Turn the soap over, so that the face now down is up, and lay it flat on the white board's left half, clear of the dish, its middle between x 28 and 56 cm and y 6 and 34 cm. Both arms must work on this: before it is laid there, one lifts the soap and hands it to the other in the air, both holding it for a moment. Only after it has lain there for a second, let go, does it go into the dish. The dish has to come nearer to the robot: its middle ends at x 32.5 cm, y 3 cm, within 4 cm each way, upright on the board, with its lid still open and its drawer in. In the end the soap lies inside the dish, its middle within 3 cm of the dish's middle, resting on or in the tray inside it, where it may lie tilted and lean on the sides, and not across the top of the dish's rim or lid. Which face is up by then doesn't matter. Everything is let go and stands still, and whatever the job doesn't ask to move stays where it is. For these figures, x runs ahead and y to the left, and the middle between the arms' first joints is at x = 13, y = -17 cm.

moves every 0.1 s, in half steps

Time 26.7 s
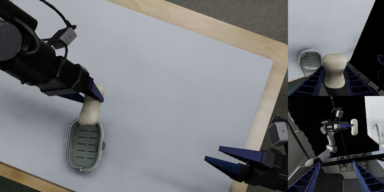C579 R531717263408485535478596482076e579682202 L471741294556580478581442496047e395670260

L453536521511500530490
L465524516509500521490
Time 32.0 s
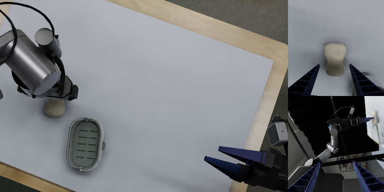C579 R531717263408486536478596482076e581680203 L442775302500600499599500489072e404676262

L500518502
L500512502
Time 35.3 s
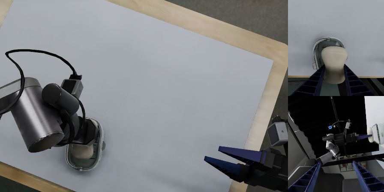C579 R531717263408486536478596482076e581680203 L464761274520598498597480488044e396677246

L505526487
L501524494
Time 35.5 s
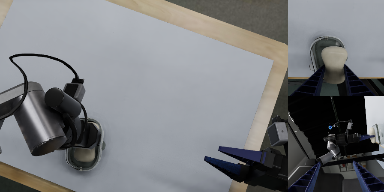C579 R531717263408486536478596482076e581680203 L464764273520598498597480488044e396678245

L498522498
L500518498
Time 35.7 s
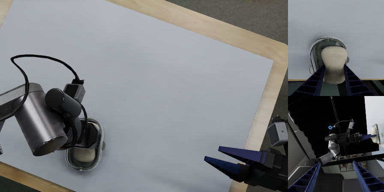C579 R531717263408486536478596482076e581680203 L464766273520598498597480488044e397679245

L500512498
L500512500
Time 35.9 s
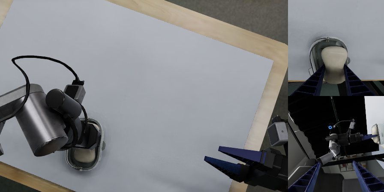C579 R531717263408486536478596482076e581680203 L464767272520598498597480488044e397679245

L500514500
L500514500
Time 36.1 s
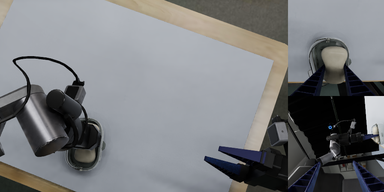C579 R531717263408486536478596482076e581680203 L464769272520598498597480488044e398679244

L500508500
L502502502502500500514
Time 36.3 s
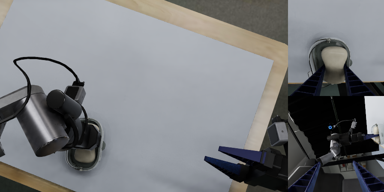C579 R531717263408486536478596482076e581680203 L464770273520598498597480488045e398679244

L502500502502500498509
L502500498500500498506
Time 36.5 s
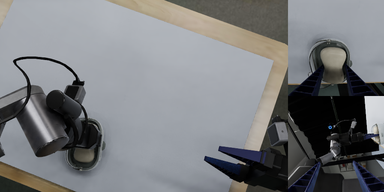C579 R531717263408486536478596482076e581680203 L464770273520598498597480488049e398679244

hold
hold
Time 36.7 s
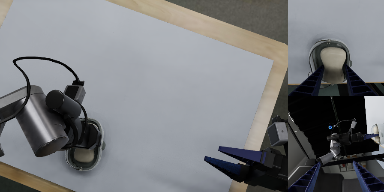C579 R531717263408486536478596482076e581680203 L464770273520598498597480488049e398679244

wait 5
L500490498
L498480498
